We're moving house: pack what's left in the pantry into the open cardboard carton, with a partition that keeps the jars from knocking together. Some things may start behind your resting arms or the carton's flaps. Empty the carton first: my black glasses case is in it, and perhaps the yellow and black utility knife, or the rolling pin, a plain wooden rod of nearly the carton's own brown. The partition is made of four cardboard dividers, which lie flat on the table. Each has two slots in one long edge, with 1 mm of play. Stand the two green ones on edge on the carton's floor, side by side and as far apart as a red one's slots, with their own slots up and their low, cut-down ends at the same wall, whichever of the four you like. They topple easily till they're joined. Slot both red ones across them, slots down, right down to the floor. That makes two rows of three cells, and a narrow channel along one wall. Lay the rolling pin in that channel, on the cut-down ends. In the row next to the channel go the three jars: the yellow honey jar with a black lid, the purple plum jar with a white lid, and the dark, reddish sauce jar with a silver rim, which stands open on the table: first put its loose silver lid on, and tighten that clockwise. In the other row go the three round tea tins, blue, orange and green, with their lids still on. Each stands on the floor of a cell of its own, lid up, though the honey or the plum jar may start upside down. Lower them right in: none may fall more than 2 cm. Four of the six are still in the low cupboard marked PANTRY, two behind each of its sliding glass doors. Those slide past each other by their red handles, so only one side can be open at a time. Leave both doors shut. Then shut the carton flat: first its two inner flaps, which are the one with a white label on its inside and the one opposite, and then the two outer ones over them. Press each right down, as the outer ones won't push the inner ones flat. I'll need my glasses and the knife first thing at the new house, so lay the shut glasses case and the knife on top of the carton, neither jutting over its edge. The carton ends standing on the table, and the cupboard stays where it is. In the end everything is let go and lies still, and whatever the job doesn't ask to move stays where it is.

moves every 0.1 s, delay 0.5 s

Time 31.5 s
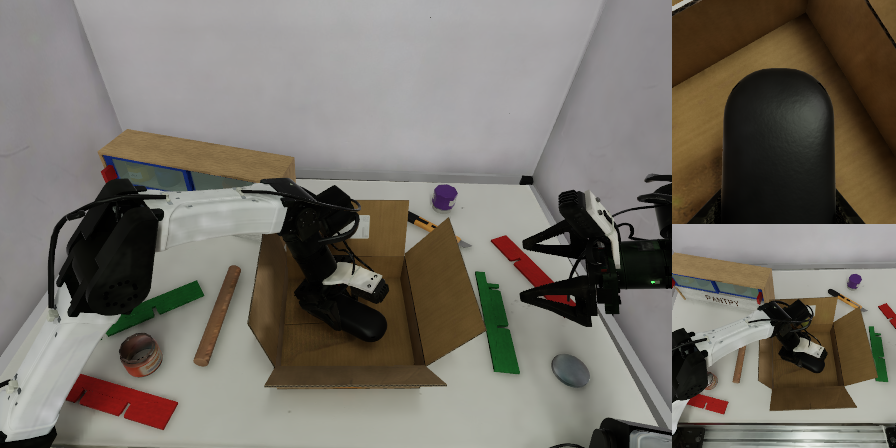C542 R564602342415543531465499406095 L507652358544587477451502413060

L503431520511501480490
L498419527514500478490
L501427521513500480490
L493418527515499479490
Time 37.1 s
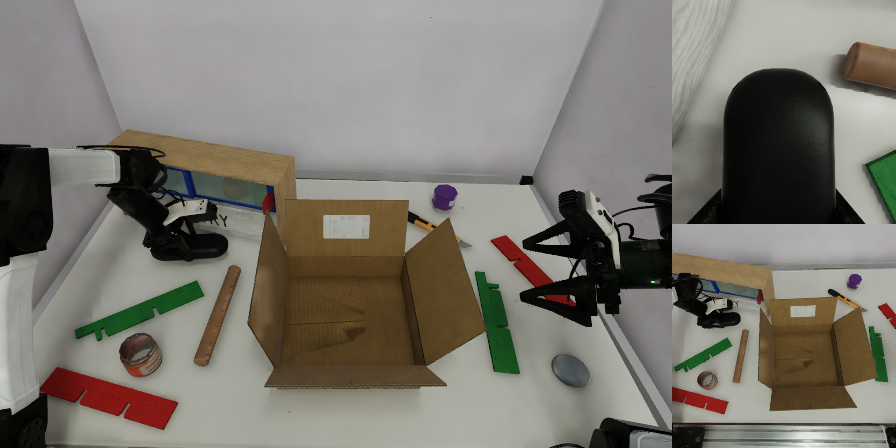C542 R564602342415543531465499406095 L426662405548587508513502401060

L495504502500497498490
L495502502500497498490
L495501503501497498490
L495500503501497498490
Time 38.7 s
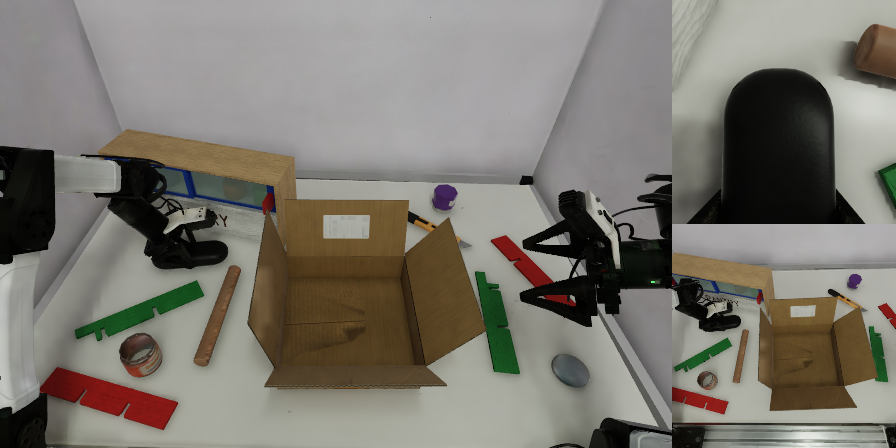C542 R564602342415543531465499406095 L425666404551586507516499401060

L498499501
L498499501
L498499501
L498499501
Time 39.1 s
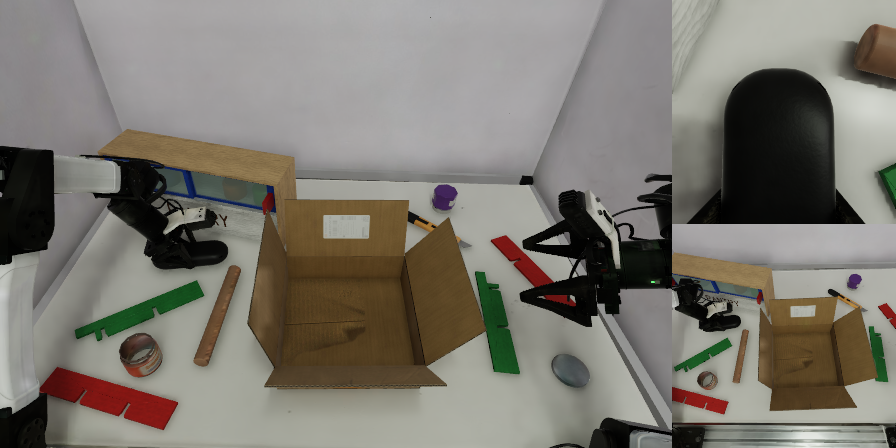C542 R564602342415543531465499406095 L425666404551586508516500401060

L499499501500500501523
L499499501500500501523
L500498501500500500519
L505497499
L508497498499502498500
L508496498499502498500
L507486495498502498500
L505476494497501498500
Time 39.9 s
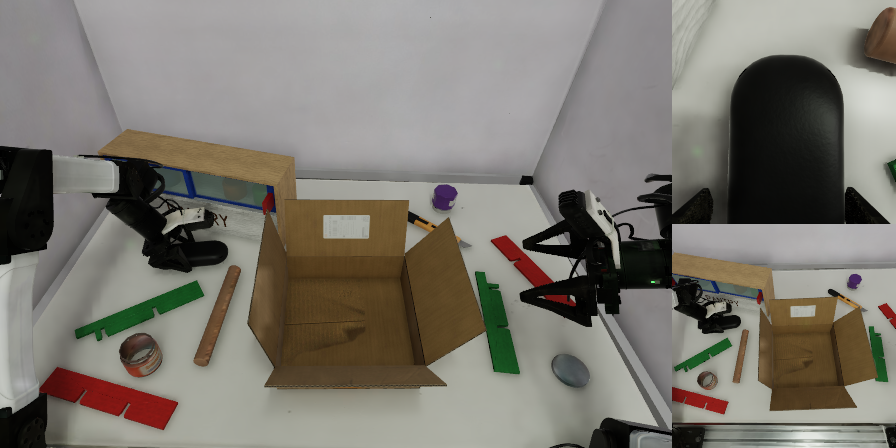C542 R564602342415543531465499406095 L423667405548587509517501401081

L503466496
L502457498499500499500
L504453495500498501500
L505453490499497503500
L508461481496492507486
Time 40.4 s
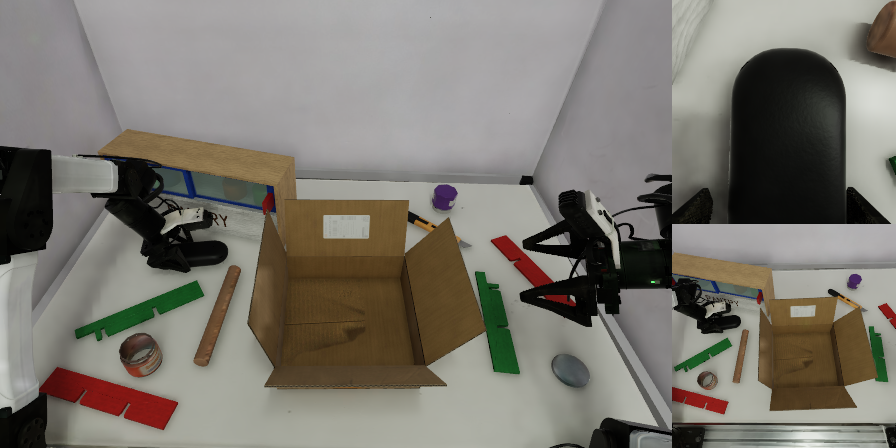C542 R564602342415543531465499406095 L423667405547588508517500402081

L511469476494487511486
L513481471493483513491
L511491465492480514500
L506502463492477515500
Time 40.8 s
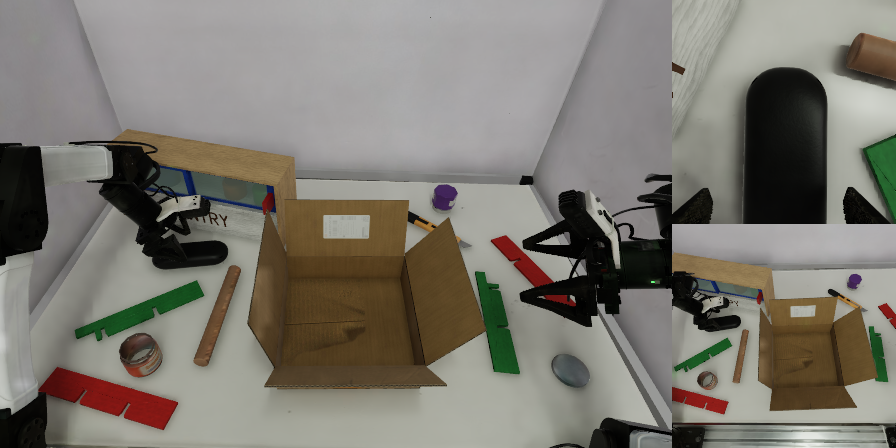C542 R564602342415543531465499406095 L423657405547588508518500402081

L502507465494475516500
L500511472497476515500
L499513479500477514500
L497519489502482511500
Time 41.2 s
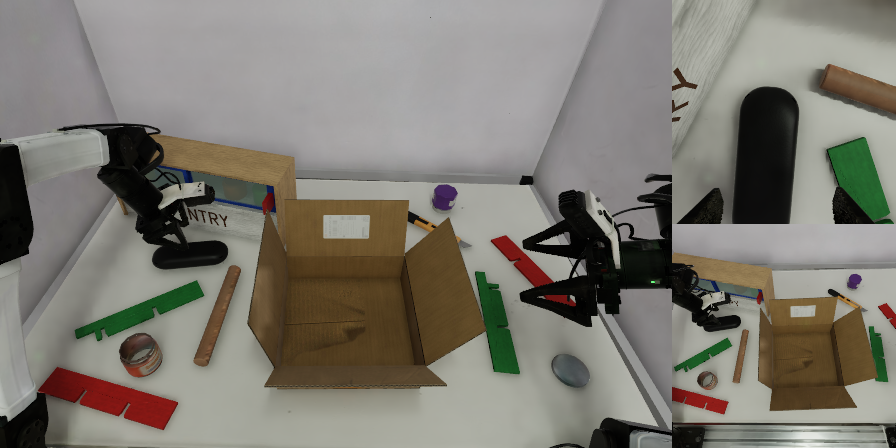C542 R564602342415543531465499406095 L427647399540591510525500403068

L496523496503486509500
L496523500504489506500
L497515503504492504500
L499512503503495503500
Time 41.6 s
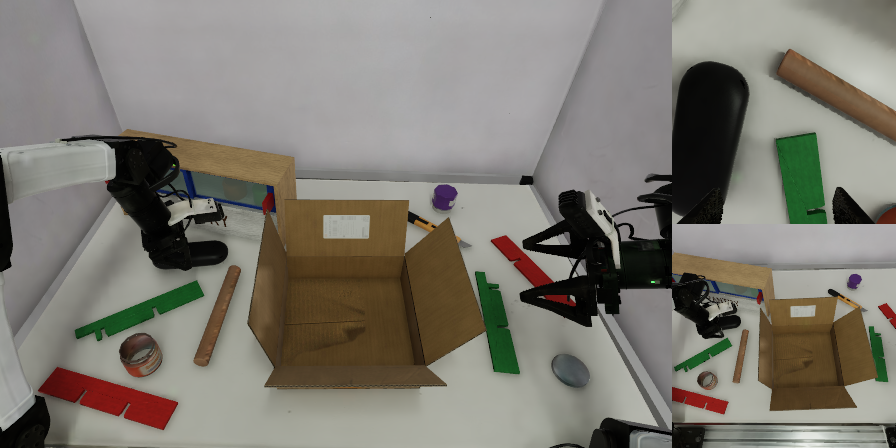C542 R564602342415543531465499406095 L430649387525596509542497409068

L499509503502497502500
L499512500
L499514496499499502500
L499515495
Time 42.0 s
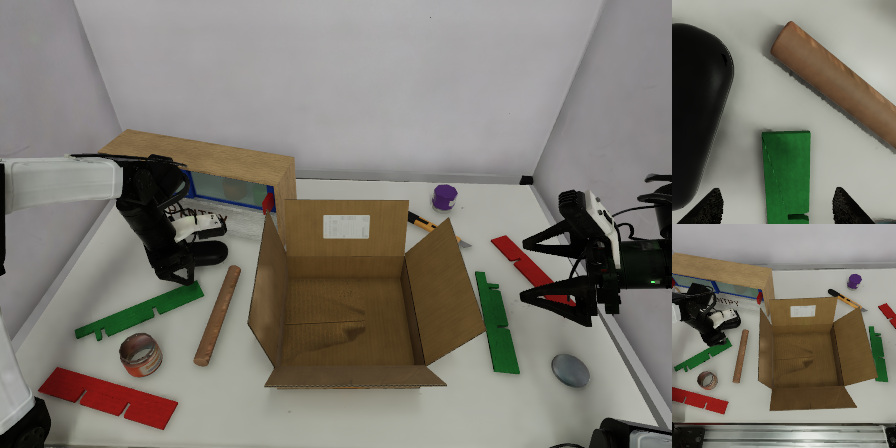C542 R564602342415543531465499406095 L429655383516598511552501415068

L500515496
L500516496498499502500
L500514496
L500512498
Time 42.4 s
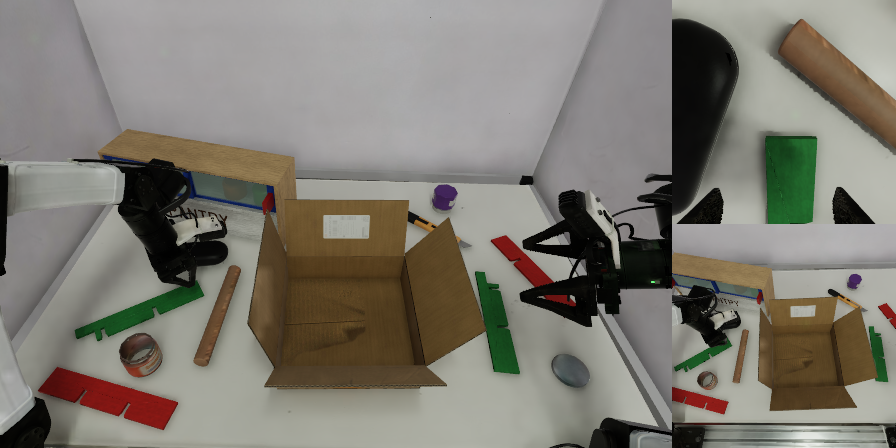C542 R564602342415543531465499406095 L429657383516598513554502416068

L500512498
L500512497
L500512497
L500512497
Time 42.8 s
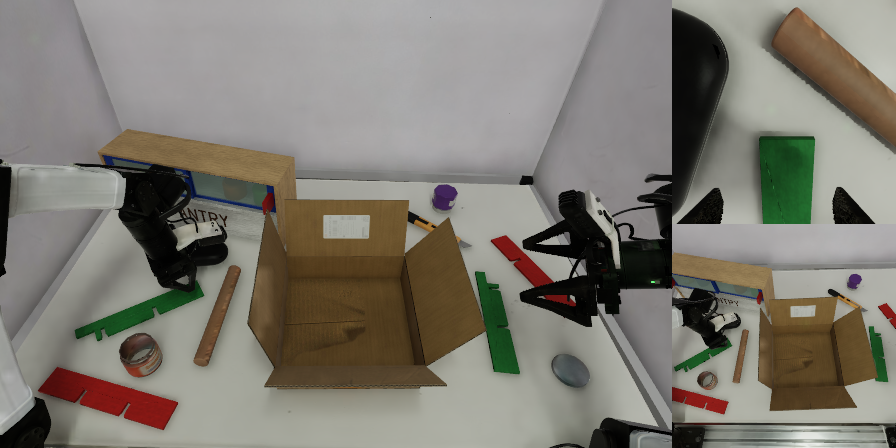C542 R564602342415543531465499406095 L429658383515598512554502416068

L499511497
L498509497
L498505499
hold
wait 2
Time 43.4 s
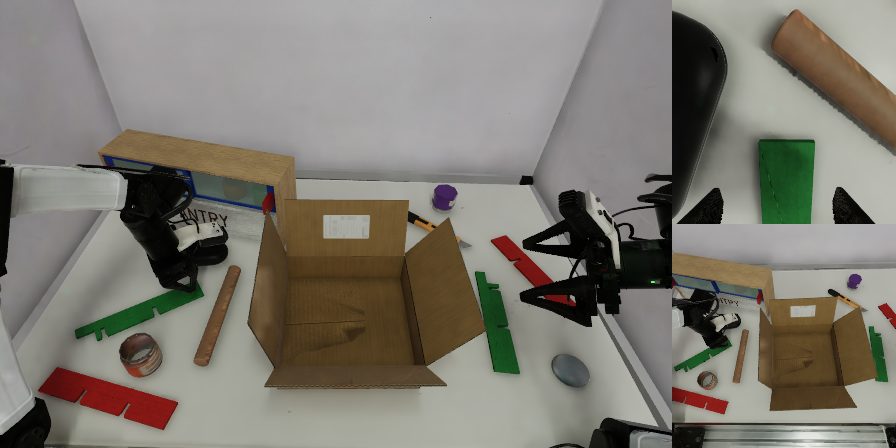C542 R564602342415543531465499406095 L429660383515598512554502416068

hold
L502504501501501499500
L504509502
L504509502
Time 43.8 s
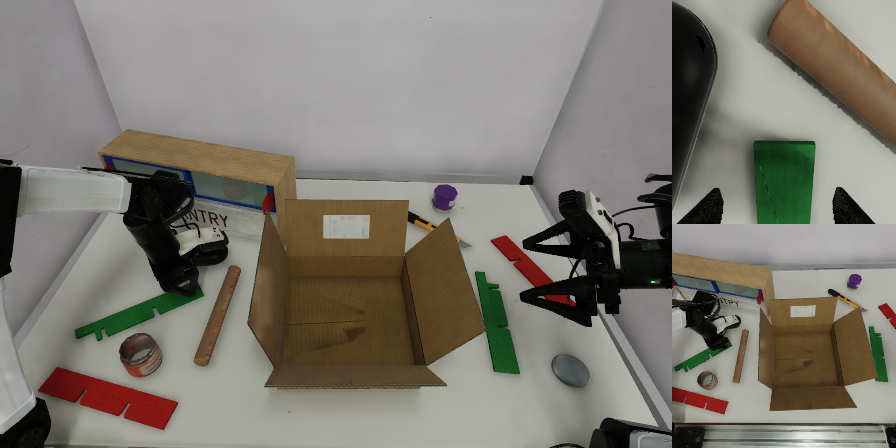C542 R564602342415543531465499406095 L429661382514598511555502416068

L503510500
L502508499
L501508497499501499500
L501506498
L501506499
L501506499
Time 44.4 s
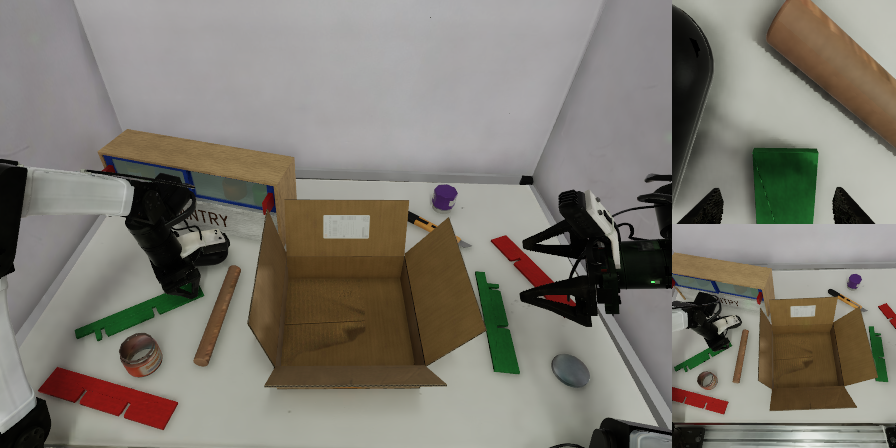C542 R564602342415543531465499406095 L429664382514598511554502416068

L501506499
L501506499
L502504500
L502502500
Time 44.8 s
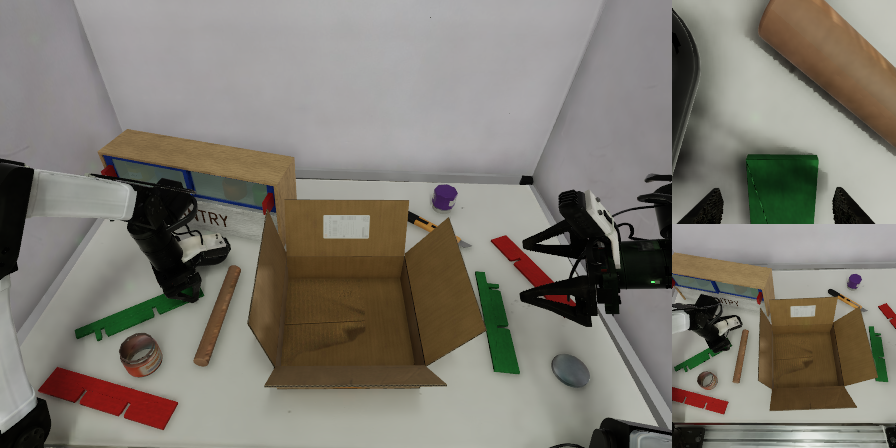C542 R564602342415543531465499406095 L429666382513599510554502416068

hold
hold
hold
L501500500500501499465
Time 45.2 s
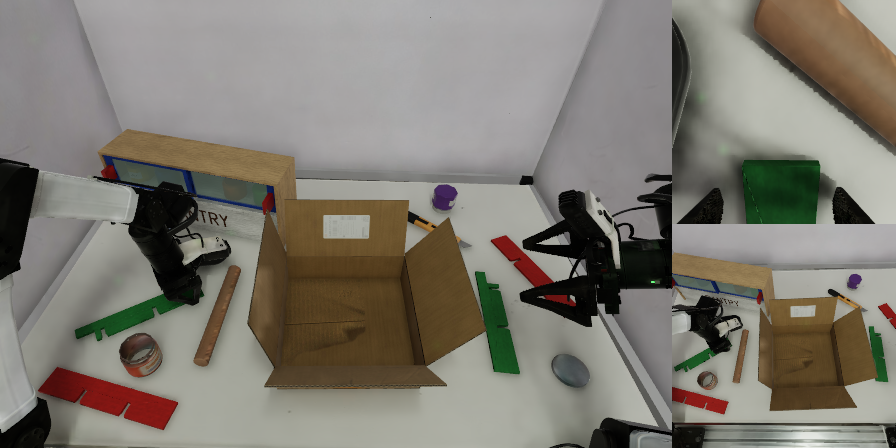C542 R564602342415543531465499406095 L429668382513599510554501416068

L502500500500501499465
L501500499500501499477
L501500499500501499491
L501500499500500499491
L501500499500500499491
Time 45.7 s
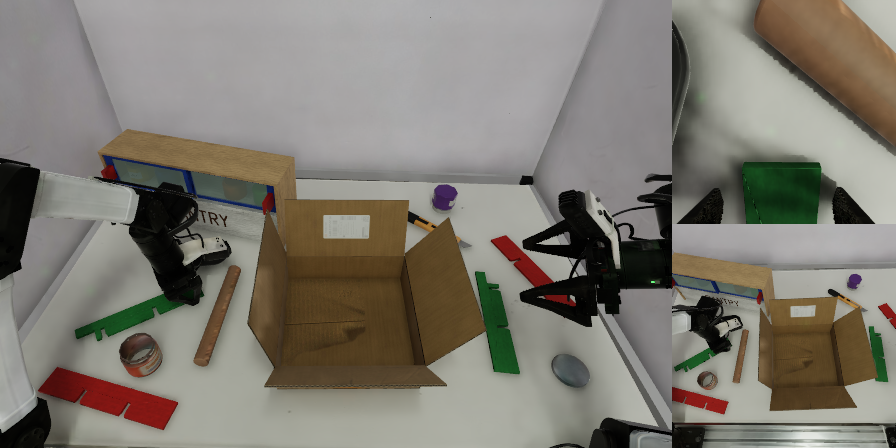C542 R564602342415543531465499406095 L429668382513599510554501416062

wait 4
L500487493497500500490
L499473487495499500490
L498470487494499500490
L504457493497497497490
L510445504501495495490
L515436509504494492490
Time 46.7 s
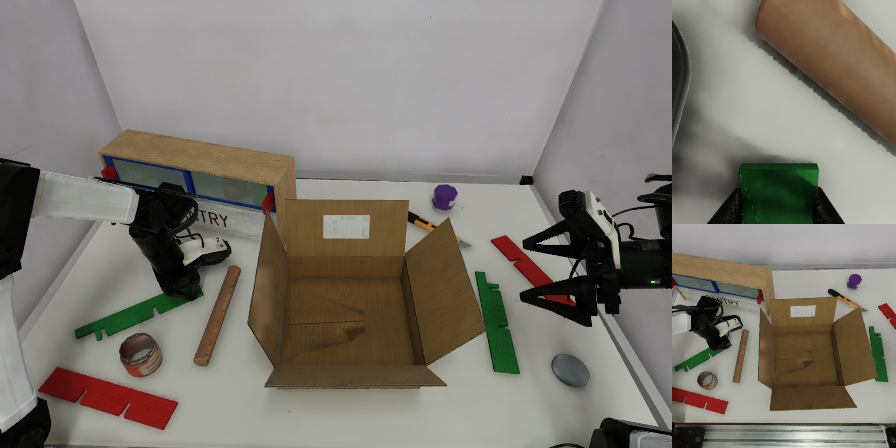C542 R564602342415543531465499406095 L429668382513599510554502416043

R498500501500499497460 L519434511504492490490
R496500502499497493460 L523437508504491488490
R495500503499495490469 L525440506503490487490
R496499503500496491494 L520451503502492489490
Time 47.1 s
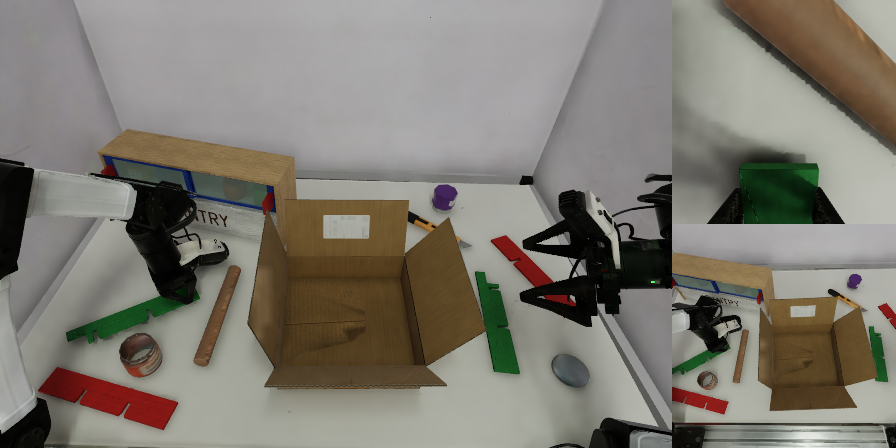C542 R564602342415543531465499406095 L429665378513599504554496416043

R494500504499495490500 L521449502501491488490
R491500502499494488500 L523446502501491487490
R487496503500491486500 L527440503502490485490
R491497502500494489500 L523448502503493487490
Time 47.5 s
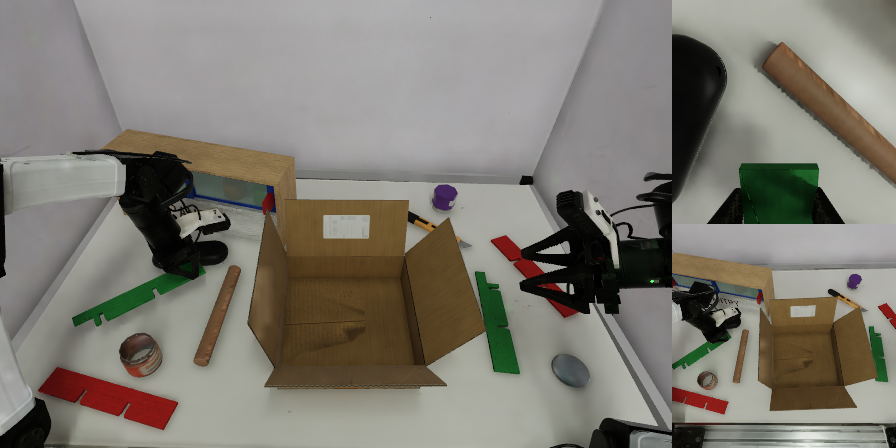C542 R563601342416545530467501406055 L434650382522597509559494419043

R491498502500495489500 L523447498502493486490
R490499501500494488500 L524446495500493485490
R485495501502492487500 L528440495499492483490
R490497502501494489500 L524447496500494486490
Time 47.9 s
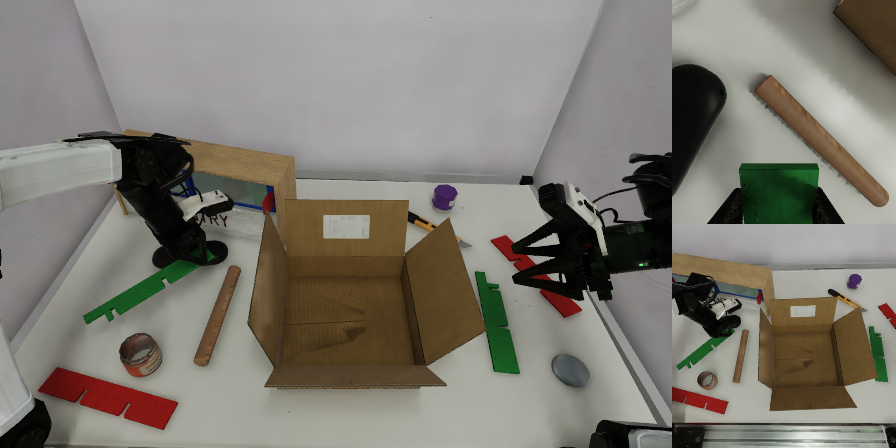C542 R559600343418553522477505403051 L441640383531594510565487425043

R490498502502495489500 L525447492499494485490
R488498502502494488500 L527448487497495485490
R483494501504492487500 L531443485495495483490
R479493502505491486500 L536440482494496481490
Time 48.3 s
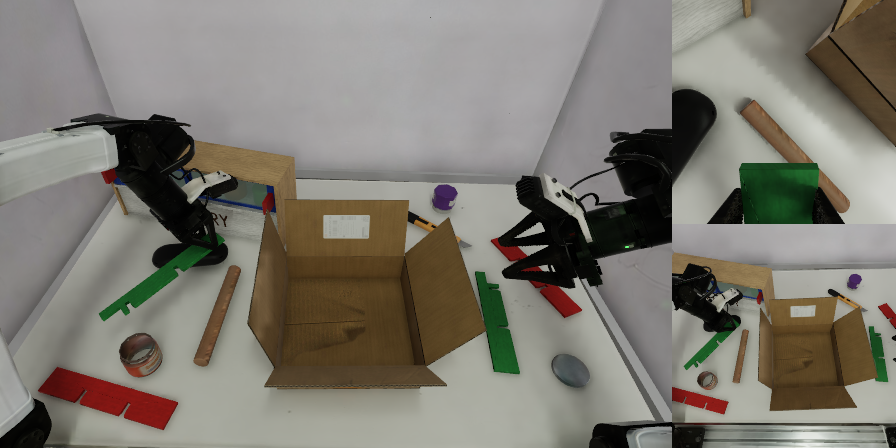C542 R556598344422560517485508401051 L446632383540591511567480428043

R478494501506491486500 L537442479492497481490
R480495501506492487500 L533449477490497482490
R478495500508493487500 L533452474488499483490
R476494500509493486500 L534454472486499483490
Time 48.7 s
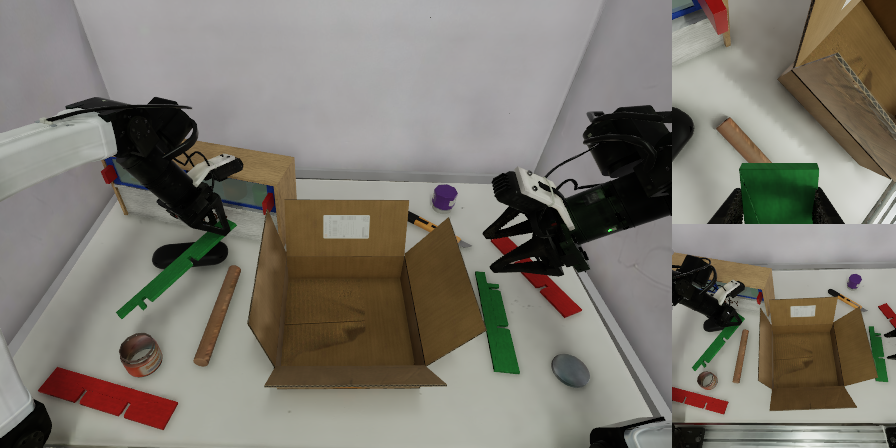C542 R551596345426566512495513401051 L453623382549586510567469433043

R477494499509493488500 L531459474487500485490
R474493499510493488500 L533462472485501486490
R472495498511493488500 L534465471483502487490
R475495497511494489500 L530469475484502489490
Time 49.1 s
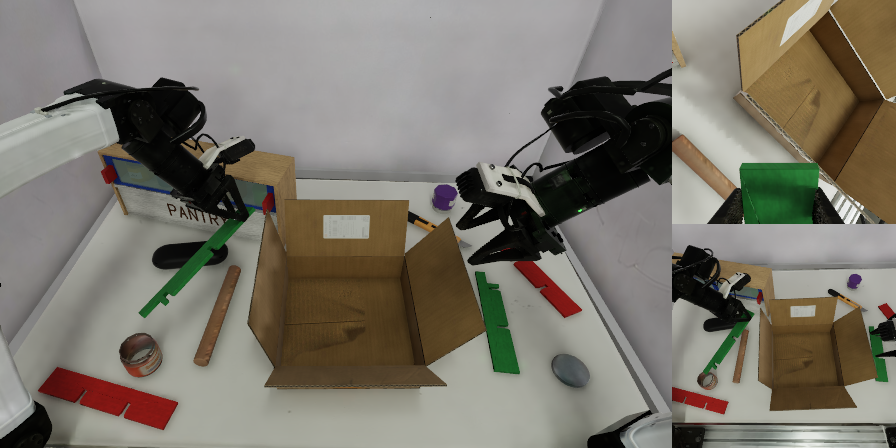C542 R542593345432573507510519402051 L463612378561579505563455437043

R473494495512494490500 L531474474483504489490
R472494494513494490500 L531477473482504490490
R473493494513495491500 L529479476483504491490
R469495491513495492500 L531480474484506492490
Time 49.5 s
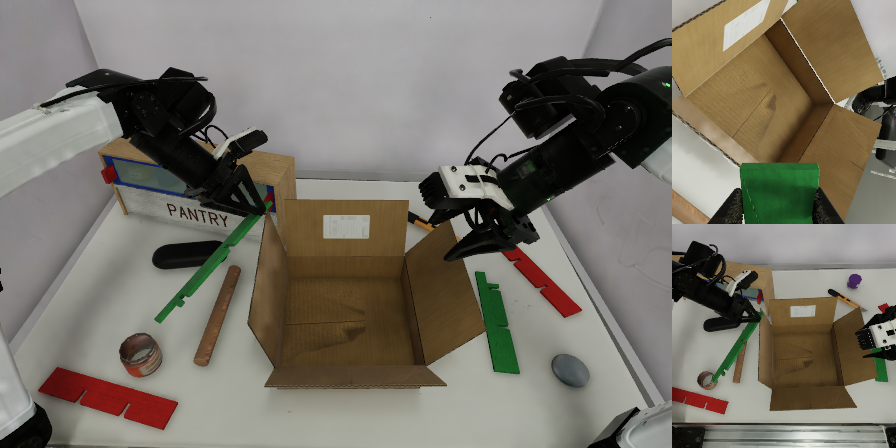C542 R531590343440579506526527407051 L474603370572570494555438444043

R470498491513496492500 L532482475484507492490
R470497490513496493500 L530484476485507493490
R468500489513496493500 L532490475485508494490
R468503490513497493500 L532494475487508495490
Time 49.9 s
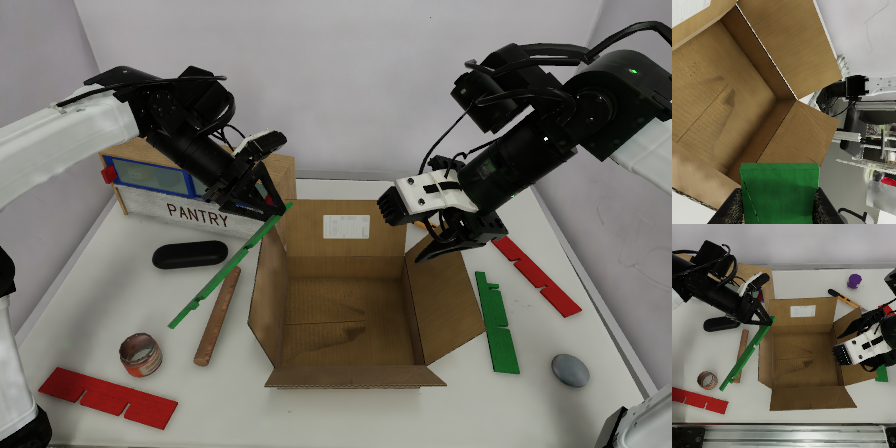C542 R520588339444583508540535415051 L483599363576562481548426452043

R472504492512498494500 L529493479489507495490
R475507495511500495500 L526496483492507495490
R480508499509501496500 L523494488495506494490
R482507500508502498500 L520494491497506494490
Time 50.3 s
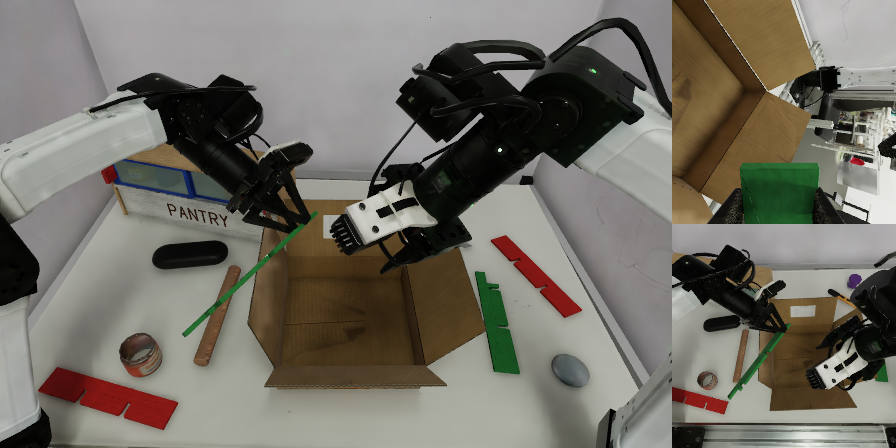C542 R510588334449585512550541424051 L492599357576555467542418460043

R482504501507502500500 L518493492498505495490
R485503503506502501500 L516492493498504495490
R487503504505502501500 L513491494499504495490
R489504505504502502500 L511491495499503495490
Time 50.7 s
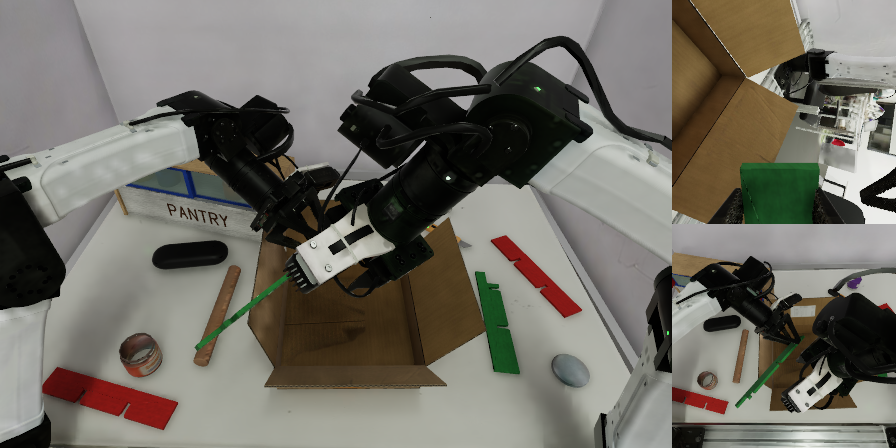C542 R501591329454587516558543430051 L500603351574551456539415466043

R490505505503502501500 L510492496499503496490
R490507503503502501500 L510492495499503496490
R491509503 L510492495499503496490
R491510503 L509491495499503496490
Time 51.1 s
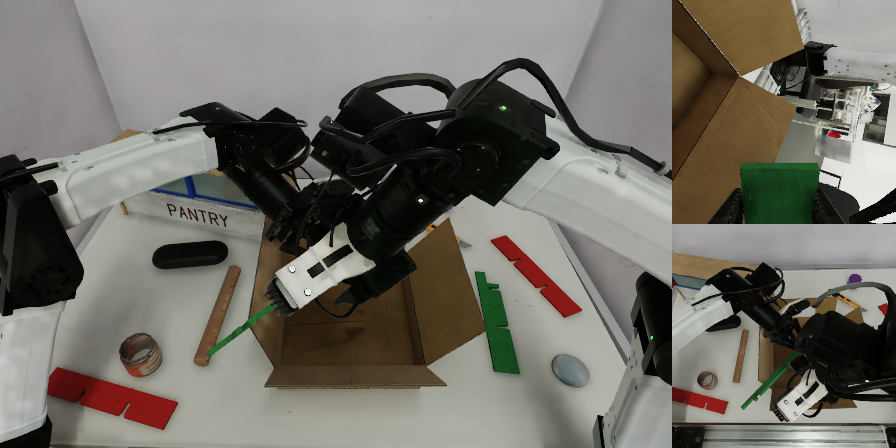C542 R498594328456588517560543432051 L503606349572550452538414467043

R493507503 L507488497500502496490
R493503503502502501500 L506486498500501496490
R494501503502502501500 L505485499500501495490
R495501502502502501500 L504485499500501495490
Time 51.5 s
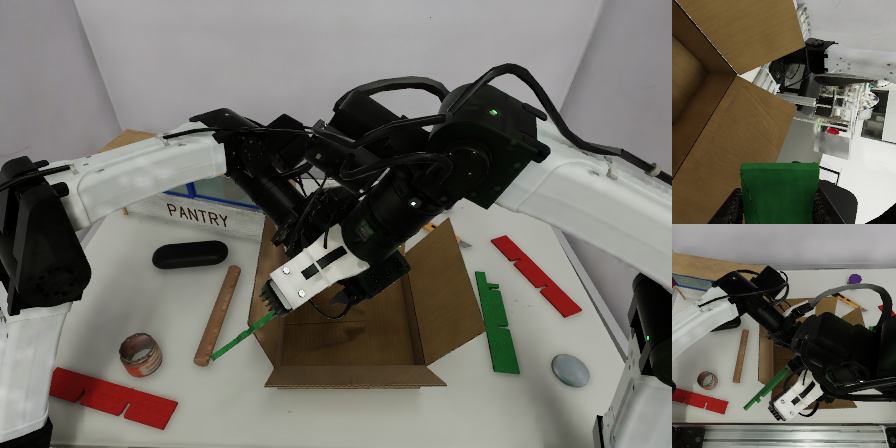C542 R497595328456588517560543433051 L505608348571550450538413467043

R495501503503502501500 L504485499500501496490
R495500503503502501500 L504485498500501496490
R496500502502502501500 L503487498500501497490
R497501502 L502493498
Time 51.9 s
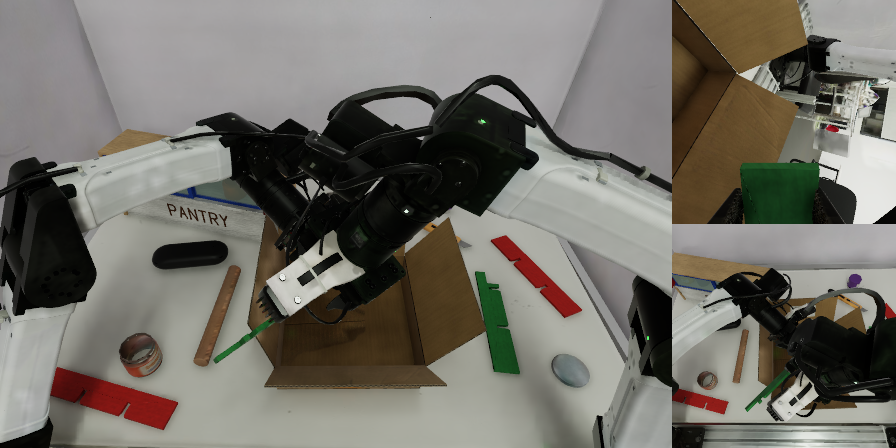C542 R496597328456588517560543433051 L506609347570550449538413467043

R498501502 L500498498
R499502501
R500502500 L499502499
L499502500
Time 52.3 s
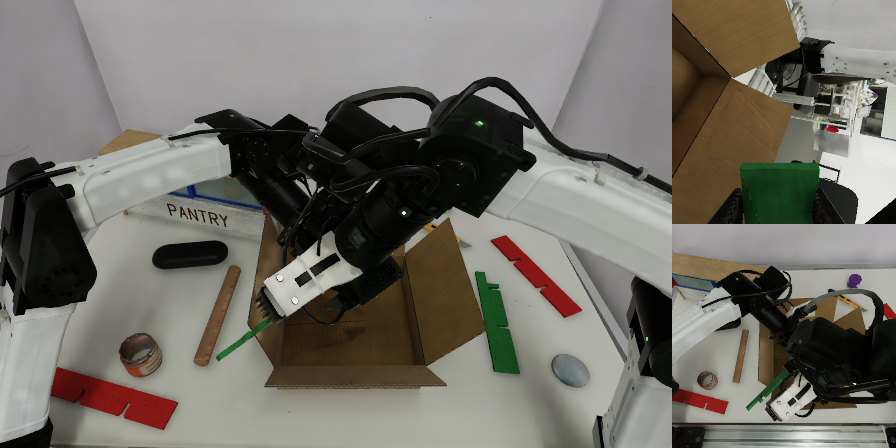C542 R495597328456588518560544433051 L507606347572548449535413466043

hold
hold
hold
hold
